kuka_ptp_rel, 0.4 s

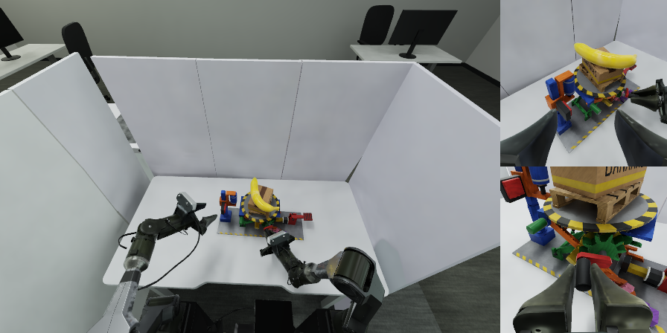R joints 58 106 -26 33 -56 -9, 288 -36 116, 82 45 -36, 48 -88 0, 16. L joints 9 57 -43 -62 51 82, 278 193 297, 65 -59 -48, -67 -74 0, 61. Camera -95 19 944, 68 4 -73, 5 -100 0

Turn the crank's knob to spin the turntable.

R: PTP_REL {A1 -0.68, A2 -2.96, A3 -0.08, A4 1.03, A5 2.85, A6 -2.10}
R: GRIP(11.3)
L: GRIP(62.0)
